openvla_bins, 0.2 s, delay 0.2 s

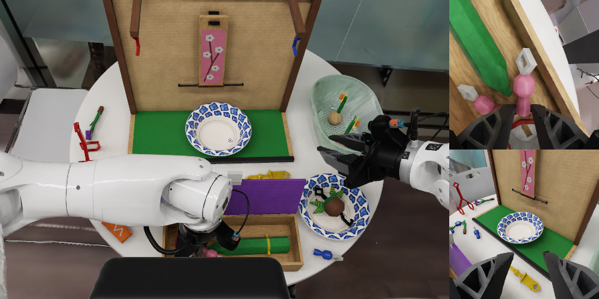R 204 -11 728, -64 -31 70, 72 -56 41, 28. L -47 217 805, 6 60 80, -43 74 -52, 14. Camera 847, 6 -53 -84

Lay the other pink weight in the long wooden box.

128 128 128 128 128 128 103 127 131 132 128 128 128 0
